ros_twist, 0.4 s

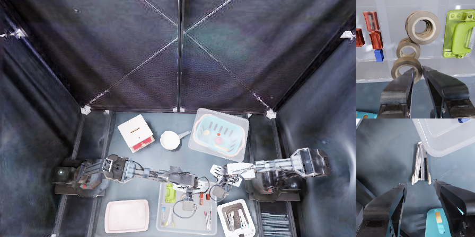R 3 -238 86, 1 -1 -100, 46 89 0, 38. L -46 -57 86, 0 1 -100, 3 100 1, 11. Camera -222 1 1250, 44 0 -90, 2 -100 1

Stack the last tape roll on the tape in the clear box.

right_twist: {linear: {x: 0.010, y: -0.003, z: -0.100}, angular: {x: 0.00, y: 0.00, z: 0.00}}
right_gripper: {position: 0.039}
left_twist: {linear: {x: -0.007, y: 0.000, z: -0.065}, angular: {x: 0.00, y: 0.00, z: 0.00}}
left_gripper: {position: 0.000}
